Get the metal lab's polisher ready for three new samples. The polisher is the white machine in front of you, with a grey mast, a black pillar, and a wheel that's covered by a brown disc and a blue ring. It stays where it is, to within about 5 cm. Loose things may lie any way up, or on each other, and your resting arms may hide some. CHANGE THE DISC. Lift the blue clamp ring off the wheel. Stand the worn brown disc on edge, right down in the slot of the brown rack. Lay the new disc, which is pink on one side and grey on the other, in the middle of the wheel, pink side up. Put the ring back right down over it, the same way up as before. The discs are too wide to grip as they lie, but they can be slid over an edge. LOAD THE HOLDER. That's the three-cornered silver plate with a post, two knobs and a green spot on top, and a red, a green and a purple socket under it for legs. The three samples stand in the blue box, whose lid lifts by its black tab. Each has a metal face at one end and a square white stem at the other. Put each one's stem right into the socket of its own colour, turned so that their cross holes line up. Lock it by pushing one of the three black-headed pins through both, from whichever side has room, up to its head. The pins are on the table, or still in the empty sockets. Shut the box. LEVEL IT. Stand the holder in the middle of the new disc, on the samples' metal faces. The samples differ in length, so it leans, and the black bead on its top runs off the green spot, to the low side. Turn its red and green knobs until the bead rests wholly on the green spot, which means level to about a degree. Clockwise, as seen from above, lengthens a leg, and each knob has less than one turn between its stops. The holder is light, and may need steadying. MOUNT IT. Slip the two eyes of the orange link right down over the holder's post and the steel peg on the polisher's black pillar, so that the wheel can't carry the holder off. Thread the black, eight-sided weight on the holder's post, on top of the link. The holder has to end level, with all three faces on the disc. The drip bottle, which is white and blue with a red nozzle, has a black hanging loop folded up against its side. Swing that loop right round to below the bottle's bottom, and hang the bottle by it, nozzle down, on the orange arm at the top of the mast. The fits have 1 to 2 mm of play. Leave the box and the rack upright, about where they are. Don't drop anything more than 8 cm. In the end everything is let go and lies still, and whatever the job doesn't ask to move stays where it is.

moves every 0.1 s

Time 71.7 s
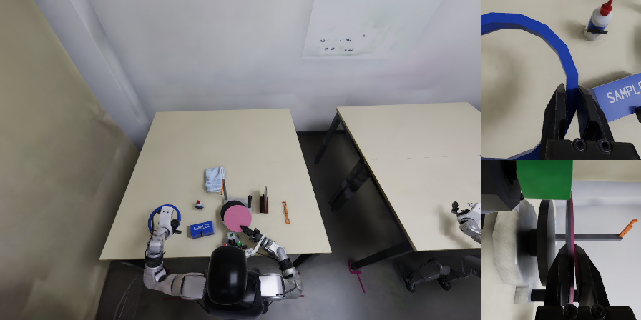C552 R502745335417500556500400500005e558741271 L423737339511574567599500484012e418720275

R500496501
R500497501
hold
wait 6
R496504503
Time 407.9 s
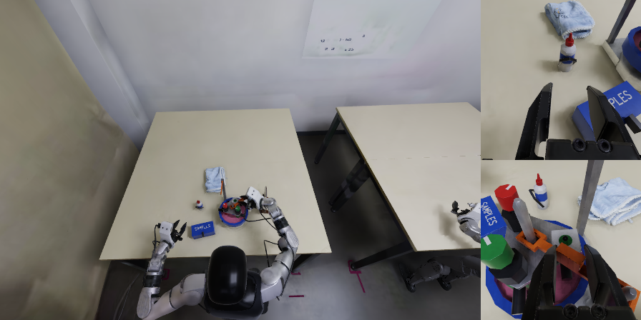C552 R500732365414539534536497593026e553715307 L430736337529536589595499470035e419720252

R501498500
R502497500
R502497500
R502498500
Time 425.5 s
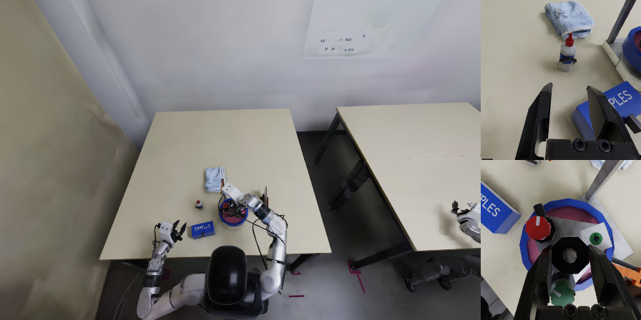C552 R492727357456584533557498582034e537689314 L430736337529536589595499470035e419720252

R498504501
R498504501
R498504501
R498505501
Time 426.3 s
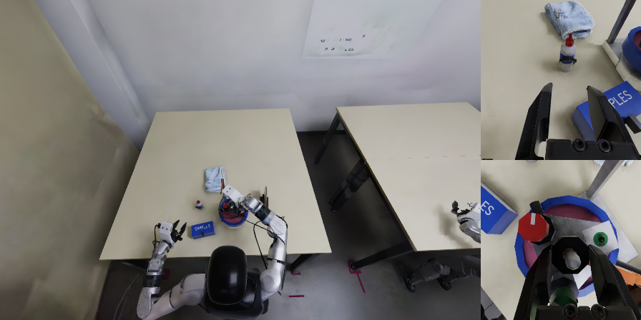C552 R491732357456583533557498582034e539692314 L430736337529536589595499470035e419720252

R500500500
R500500500
hold
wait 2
R500501499500500500516 L502505506498493501500
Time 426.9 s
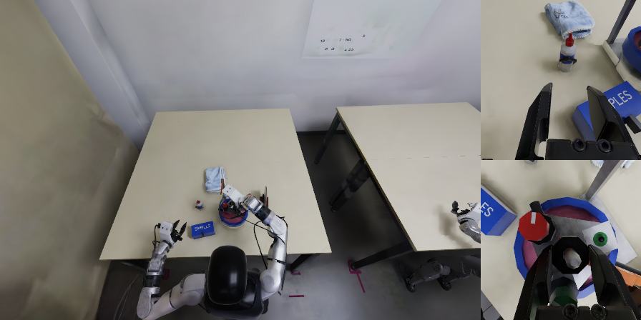C552 R491732357455583534557497582034e539693314 L429736337528536589596499471035e419721253

R500501499500500500516 L503510512496485502500
R500500499500500500514 L506516517493478502500
L506521518491474501500
R501495500 L508525520489470500500
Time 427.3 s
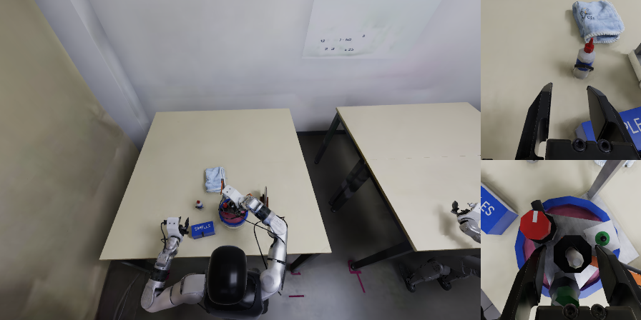C552 R491732357455583533557498582048e539693314 L430738344506539592600501493035e419724258

R502490499 L511528521488467499500
R507474492504499502500 L520525524487468498500
R509459485507498505500 L526522527487470498500
R521454480515499510500 L529515526488476499500
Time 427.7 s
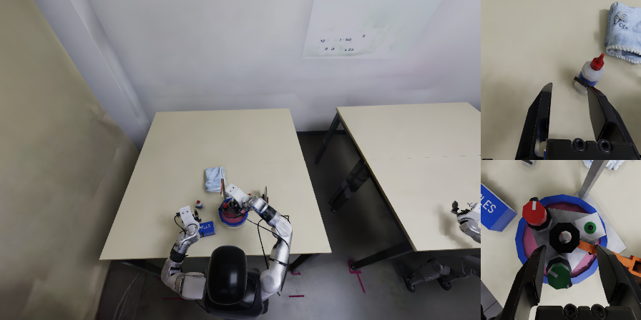C552 R496724355454580539558494581048e546691310 L437743356471549582594497535035e429735282

R529458478521500514500 L528510525490480500500
R540468479525504517500 L521505518494486502500
R538473480526504517500 L515501514497490502500
R541486483523506517500 L507498508499495503500
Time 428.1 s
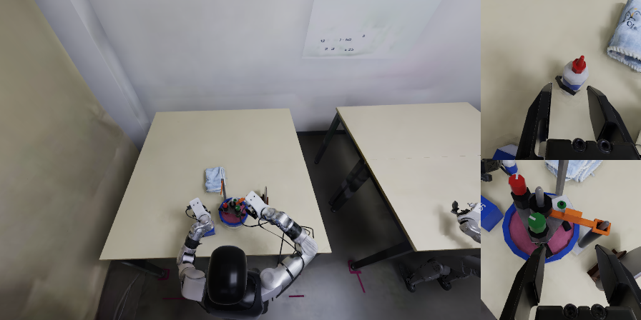C552 R515718349448561560568487572048e566694295 L444745362458556571586500551035e441736295

R544495487520507516500 L507495506501498502500
R545506489516508515500 L507494506501499501500
R544510491513508514500 L510493508502498501500e515501508
R543514492510509513500 L508493507e514502507
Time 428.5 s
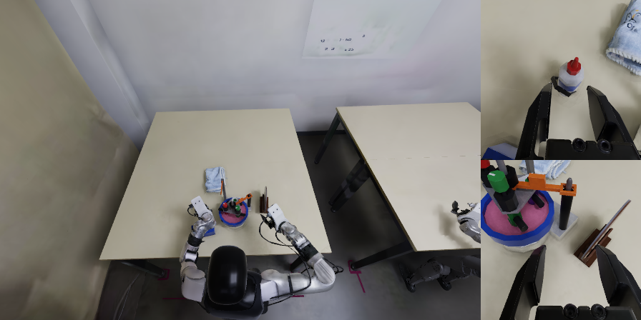C552 R534725345450546574580492559048e574691273 L445746363455557569584500554035e443736297

R546520492507511512500 L505494504
R548521494504514510500 L502492503502501502500
R547521494503515507500 L506493503502502501500
R537515495501512504500 L507493503502502501500
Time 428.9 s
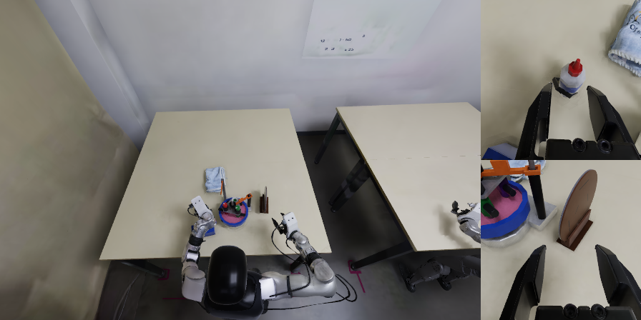C552 R548733342457537582588499547048e573689270 L444745363454556569583501555035e445736297

R529511496500510503500 L507493503502503501500
R518507497500506502500 L507493503502503501500
R513505498500505501500 L507493503502502501500e509502502
R511505498500504500500 L507493503503502501500e510503502
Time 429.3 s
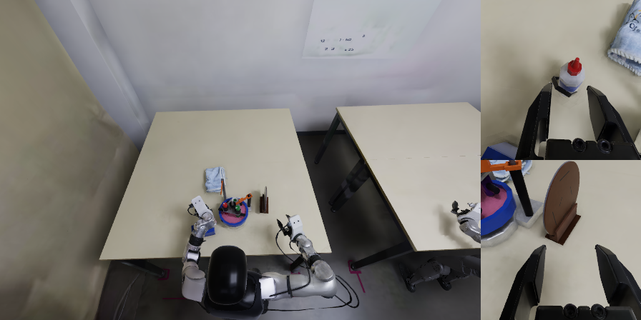C552 R554734342461535585591501541048e574689270 L445745363454557569583501555035e446737297

R512506498499505500500 L505493503503502502500
R510505498499504500500 L503493503502502502500
R507503498499503500500 L506494503502502501500
R505503499 L507494503502502501500
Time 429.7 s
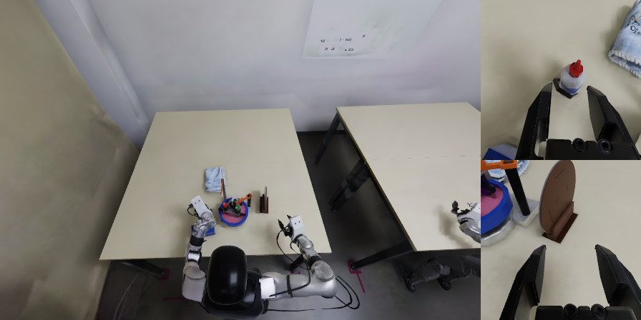C552 R555735341463535586592501540048e574689270 L444745363453556569583501556035e447737297

R505503499 L507494503502502501500
R505503499 L507494503502502501500
R505503499 L507494503502503501500
R505502499 L507494503502503501500
R504503499 L507494503502502501500
R504503499 L507494503502502501500
R504503499 L507494503502502501500
R504502498 L507494503502502501500
R504502498 L507494503502502501500
R504502499 L507494503502503501500
R503501499 L507494503502503501500
R503501499 L507494503502502501500
R503501499 L507494503
R503501499 L507494503502502501500
R503501499 L507494503502503501500
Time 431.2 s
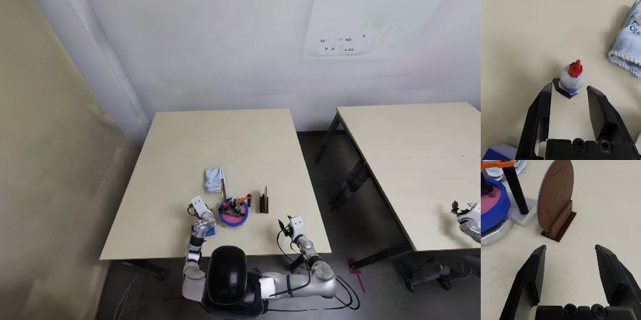C552 R556736341464536586592501539049e574689270 L444745363454556569583501556035e447737297

R502501499 L507494503502503501500
L507494503502502501500
L507494503
L507494503502502501500
L507494503502502501500
L507494503502502501500
L507494503502502501500
L507494503502503501500
L507494503502503501500
L507494503502502501500
L506494502
L505494502
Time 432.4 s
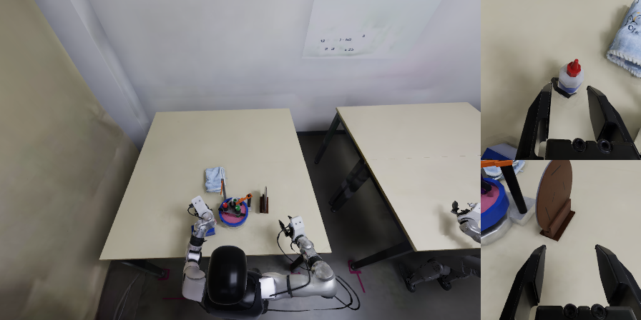C552 R556736341464536586592501538049e574689270 L445745364454556569583501555035e447737297

L505494503
L505495503
L505495503
L505495502
L505495502
L503497508
L501499514
L498502516
L497503514
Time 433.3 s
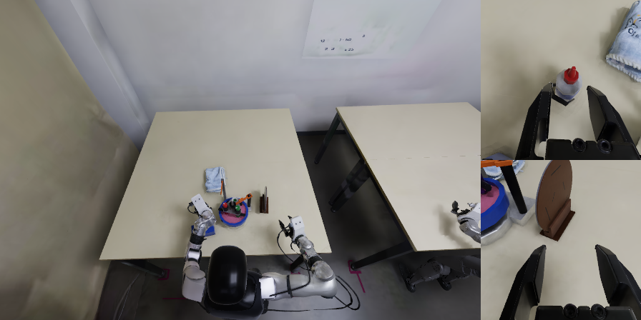C552 R556736341464536586592501538049e574689270 L443747367454556569583500555035e447736298

L498503512
L500500509
L500499508502501502500
L500498509502501502500
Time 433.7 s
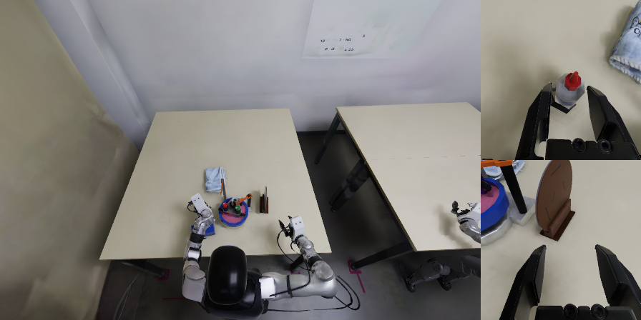C552 R556736341464536586592501538049e574689270 L442749369454556569583501555035e447736298

L500498509502502502500
L499498509
L500497508
L502496506
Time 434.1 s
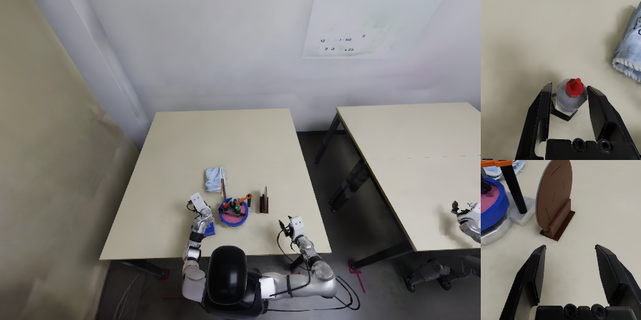C552 R556736341464536586592501538049e574689270 L441751371454556569584501555035e446735299

L503494505
L504493504
L504493504
L504493503
L504493503
L504493503
L504493503
L504493503
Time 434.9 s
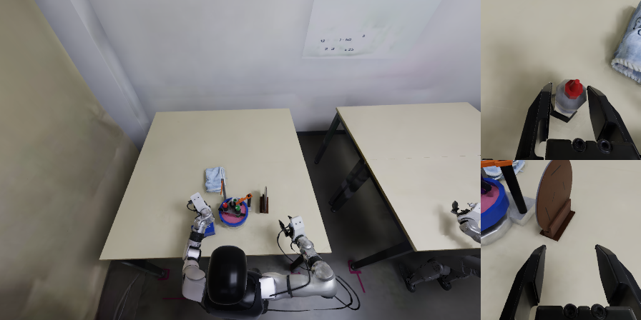C552 R556736341464536586592501538049e574689270 L441750371454555569584501554035e446735299

L503494503
L502495502
L501498501
L501498501
L501498501
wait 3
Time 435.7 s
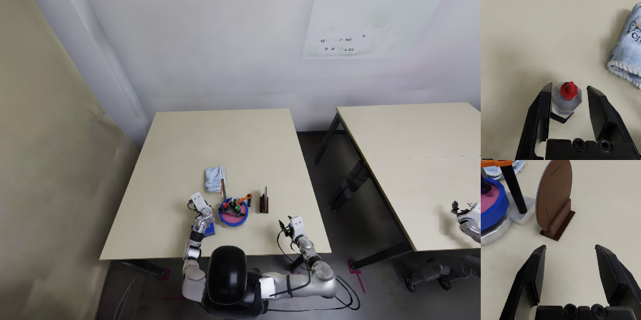C552 R556736341464536586592501538049e574689270 L442749372454554571584501554035e446735299

L500499501500500500464
L500500501500500500464
L500500500500500500478
L500501500500500500484
